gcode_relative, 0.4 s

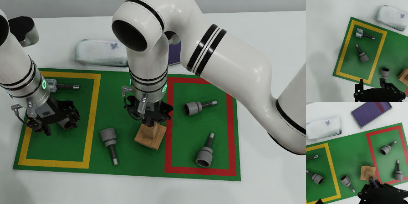R 361 -20 120, -1 0 -100, -34 -94 0, 10. L 363 159 122, -2 -7 -100, 20 -98 6, 48. Camera 100 -4 763, 42 -4 -91, -9 -100 0

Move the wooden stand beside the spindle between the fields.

T1 G91 G1 X0.1 Y-6.4 Z49.9 A-0.4 B-0.3 C-0.9 S0.0
T2 G91 G1 X0.0 Y0.0 Z0.0 A0.0 B0.0 C0.0 S46.9
